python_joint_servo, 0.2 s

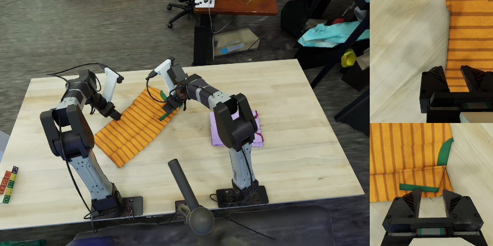R joints 27 118 93 -39 -8 -16, 435 4 48, 31 32 -89, 71 -70 -1, 47. L joints 9 117 91 -57 12 54, 417 281 41, 15 -18 -97, -71 -70 2, 39. Camera -112 -20 851, 48 -3 -87, -8 -100 -1
right.servo_j([0.474, 2.063, 1.619, -0.684, -0.144, -0.282])
right.gripper.move(0.047)
left.servo_j([0.164, 2.039, 1.587, -0.998, 0.205, 0.949])
left.gripper.move(0.039)

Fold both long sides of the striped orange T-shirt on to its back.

right.gripper.move(0.048)
left.servo_j([0.154, 2.039, 1.594, -0.992, 0.202, 0.938])
